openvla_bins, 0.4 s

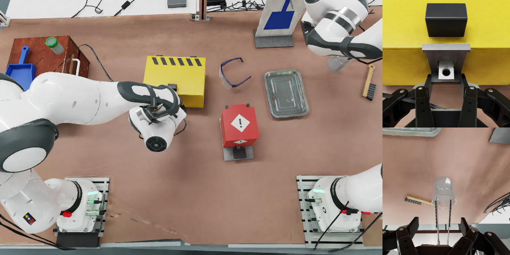R 613 -362 950, 66 13 74, -10 -96 26, 79. L -82 -109 1054, 9 -48 87, 100 6 -7, 45. Camera 1038, -5 -32 -95

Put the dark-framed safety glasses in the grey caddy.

89 138 125 140 120 167 122 128 128 128 128 128 128 14
